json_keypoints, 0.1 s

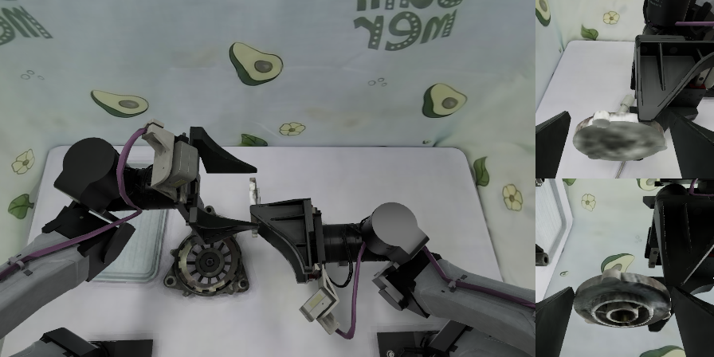R 199 3 198, -1 100 -1, 1 1 100, 84. L 229 17 242, 1 -100 1, -100 -1 5, 85. Camera 52 -5 728, 38 -1 -92, -3 -100 0
{"right": {"points": [200.0, -117.3, 199.3, 198.6, 2.2, 146.1, 199.9, 3.2, 250.2]}, "left": {"points": [228.3, 136.7, 240.6, 176.7, 16.3, 244.0, 281.8, 17.1, 239.3]}}

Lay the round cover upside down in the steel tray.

{"right": {"points": [199.7, -117.2, 199.4, 198.5, 2.3, 152.4, 199.6, 3.2, 244.1]}, "left": {"points": [228.6, 136.6, 231.4, 176.6, 16.3, 234.9, 282.0, 16.9, 229.9]}}
